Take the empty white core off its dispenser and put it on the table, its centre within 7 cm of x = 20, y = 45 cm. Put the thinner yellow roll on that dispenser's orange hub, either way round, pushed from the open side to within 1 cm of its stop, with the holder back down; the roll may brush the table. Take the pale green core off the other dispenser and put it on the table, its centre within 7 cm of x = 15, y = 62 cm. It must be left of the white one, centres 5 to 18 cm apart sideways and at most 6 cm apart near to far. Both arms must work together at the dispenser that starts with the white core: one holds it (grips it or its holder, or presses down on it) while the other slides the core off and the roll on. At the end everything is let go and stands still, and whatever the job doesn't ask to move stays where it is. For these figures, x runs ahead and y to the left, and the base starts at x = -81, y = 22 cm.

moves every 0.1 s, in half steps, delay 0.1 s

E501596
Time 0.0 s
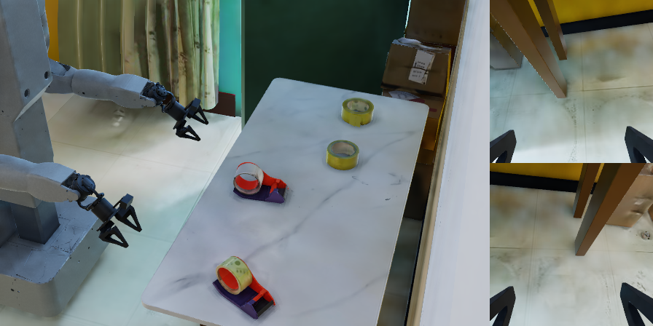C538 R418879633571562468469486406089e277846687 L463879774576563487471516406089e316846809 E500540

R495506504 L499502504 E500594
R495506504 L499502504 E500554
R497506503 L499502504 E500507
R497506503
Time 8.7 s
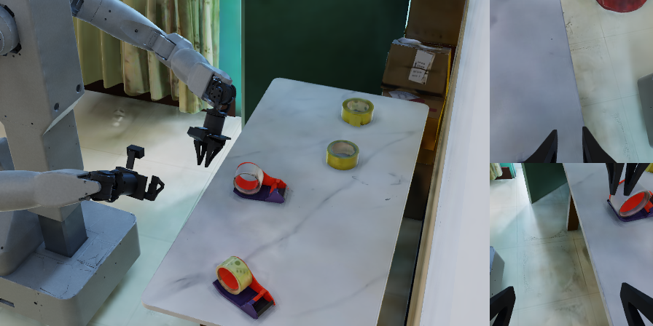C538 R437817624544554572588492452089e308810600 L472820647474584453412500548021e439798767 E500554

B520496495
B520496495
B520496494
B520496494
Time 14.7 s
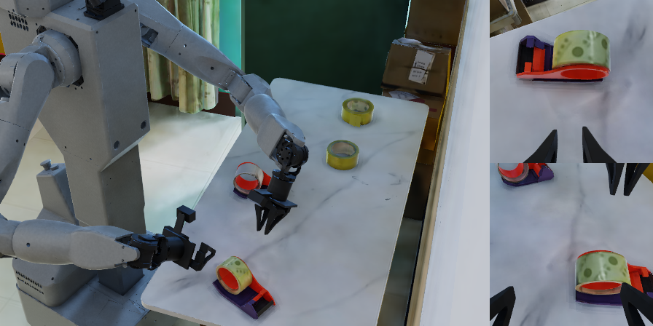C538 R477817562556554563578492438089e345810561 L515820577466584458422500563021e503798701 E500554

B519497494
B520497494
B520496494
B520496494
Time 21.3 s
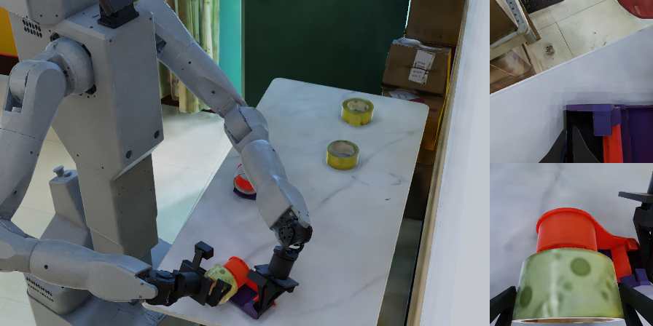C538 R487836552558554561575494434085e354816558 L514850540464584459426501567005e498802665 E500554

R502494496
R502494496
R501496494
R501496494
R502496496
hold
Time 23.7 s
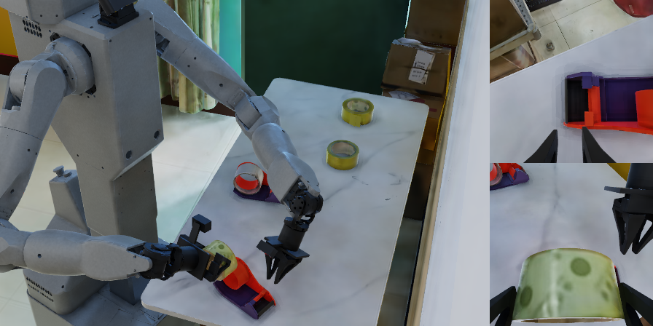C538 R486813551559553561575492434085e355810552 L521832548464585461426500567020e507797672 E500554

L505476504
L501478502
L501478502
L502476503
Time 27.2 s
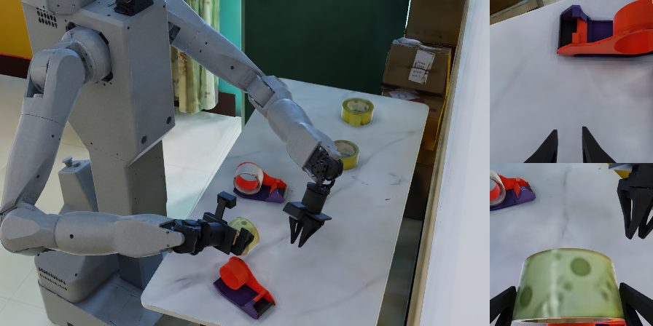C538 R501813574555553564578493438085e370810568 L537826575466584458422500562020e517796698 E500554

B497520508
B497520508
B497519507
B497519507
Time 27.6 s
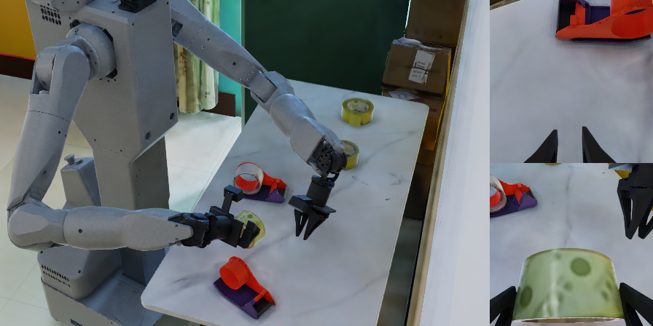C538 R504813579554553565579493439085e373810571 L540826581467584457421500561020e518796704 E500554

B497519507
B497519507
B497520508
B497520507
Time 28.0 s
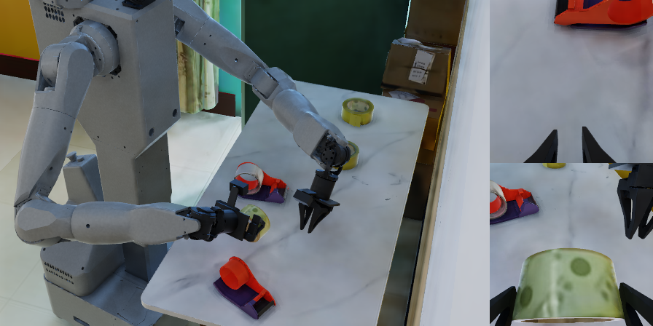C538 R508813586553553566580493441085e377810576 L544826588468584457420500560020e520796711 E500554

B497520507
B497520507
B497520507
B497519508
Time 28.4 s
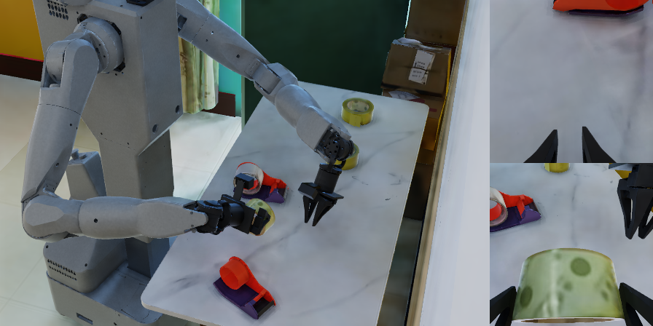C538 R511813591553553566581493442085e380810579 L547826594468584456419500559020e521796716 E500554

B497519508
B497519508
B497519507
B497520507
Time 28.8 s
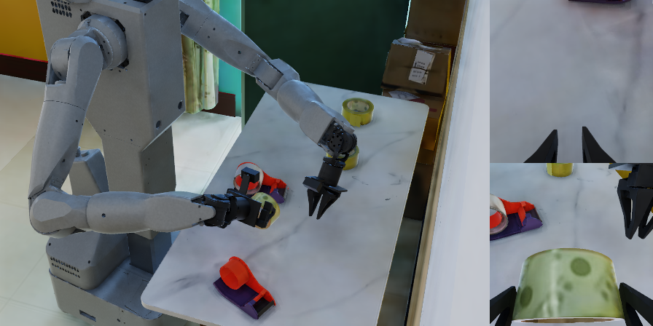C538 R514813598551553567582493443085e383810583 L550826601469584456418500558020e523796723 E500554

B497520507
B497520507
B497520507
B497519507
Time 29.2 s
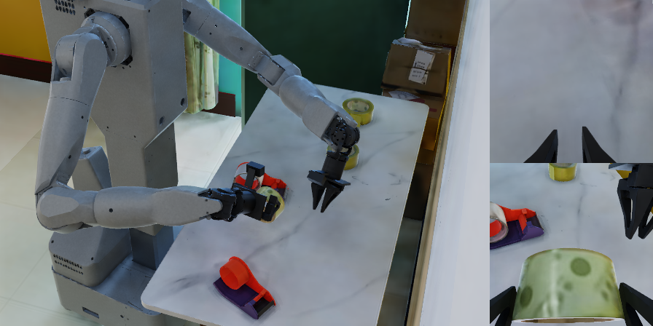C538 R518813605550553568583493444085e387810588 L554826609470584455417500556020e524796730 E500554

B497519507
B497519508
B496519508
B496519507
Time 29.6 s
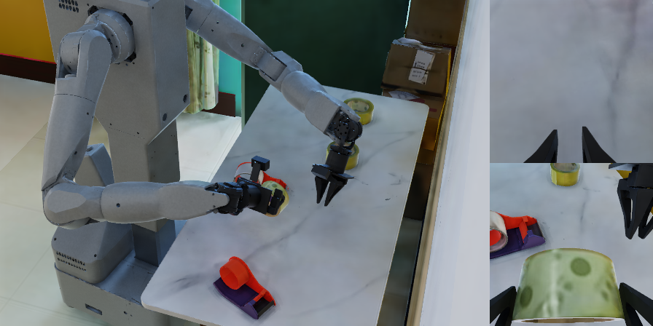C538 R521813611549553569584493446085e390810592 L557826615470584455416500555020e525796736 E500554

B496520507
B496520507
B495520507
B495519508
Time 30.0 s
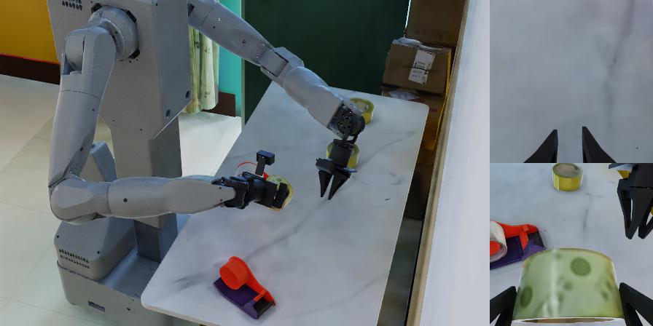C538 R524813616548553569584493447085e394810596 L560826621471584454416500554020e527796742 E500554

B495519508
B495519508
B495519507
B495519507
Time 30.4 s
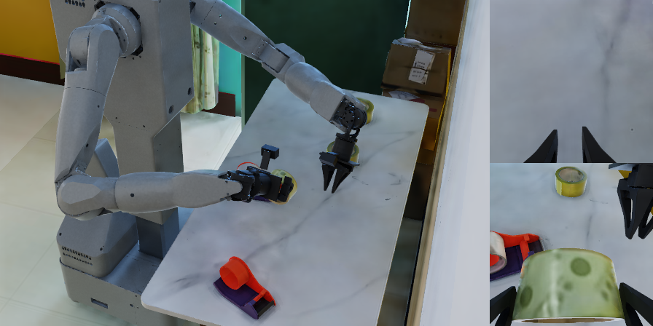C538 R527813623547553570585493448085e397810601 L563826629472584454415500552020e527796749 E500554

B496514505
B497510503
B498505501
hold
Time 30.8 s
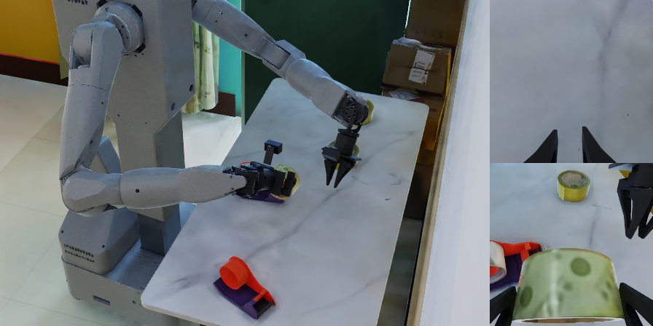C538 R528813628547553571586493449085e399810604 L564826634472584454414500552020e528796753 E500554

hold
hold
R505504526490488493490 L512494523499496498500
R508506553481478487490 L526490548497490499500
R512504571477472482490 L538486566496486500500
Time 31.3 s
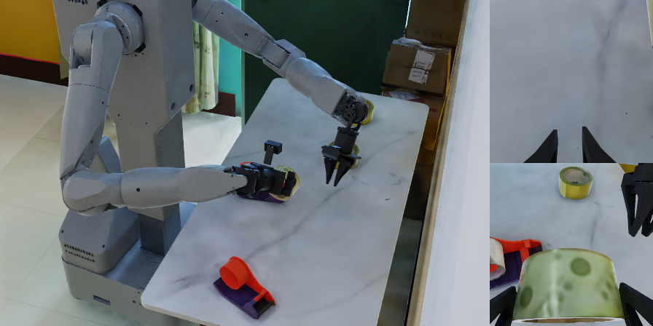C538 R528817631543557570589487455085e400810604 L565823636474584452414502550020e529796757 E500554

R516492574479472479490 L545494576496484502500
R516494570479472479490 L540502574496486502500
R515496568478472481490 L533500569496486500500
R515496568478472481490 L532494567496486500500
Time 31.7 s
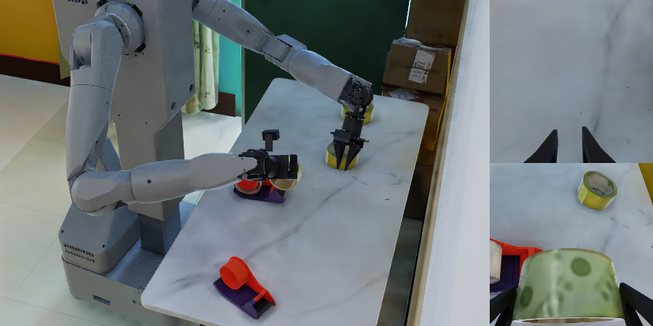C538 R531817645538563568592470476085e406811605 L574821650479582447409503540020e530798769 E500554

R517496571478472479490 L532492567496488502500
R517496571478472479490 L534494566496488502500
R517496571478470479490 L535494568496486500500
R517496571480470480490 L533494569496486500500
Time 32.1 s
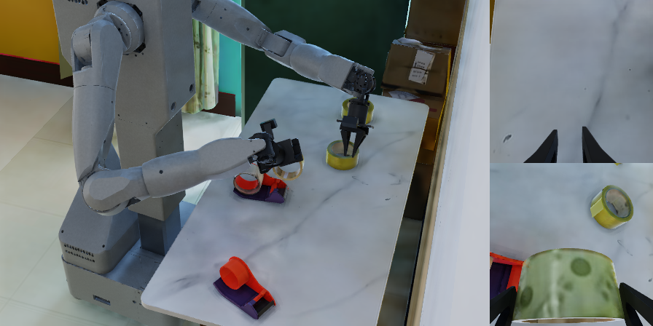C538 R533819659533569564590456501085e413812607 L581817662484580442405504532020e530800780 E500554

R517496571480472480490 L531496569496486502500
R515498572478472479490 L533496569498486501500
R516498574478472479490 L535494568497488499500
R516498574478472481490 L534492566496488500500
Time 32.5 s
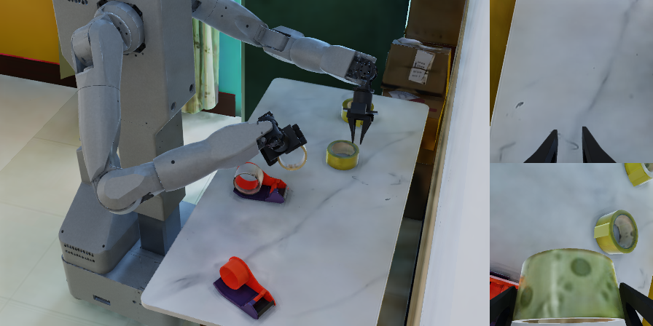C538 R536821672530575559581447525085e421813610 L587815674489578438403505523020e529801790 E500554

R517498573480472480490 L534492566496486500500
R517498573480472480490 L532496567496486502500
R517500571480474480490 L530496568496488502500
R516500574480474480490 L519500542498492501500
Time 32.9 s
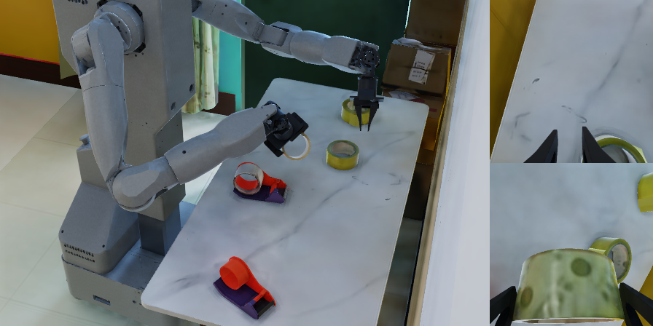C538 R538823684529580553570444545085e428814614 L593812685494576435401505515020e528802797 E500554

R516500574481472482490 L506504517
R516500576481472482490 L497504499
R518500575480474480490 L493504494
R517502573481476482490 L494506496
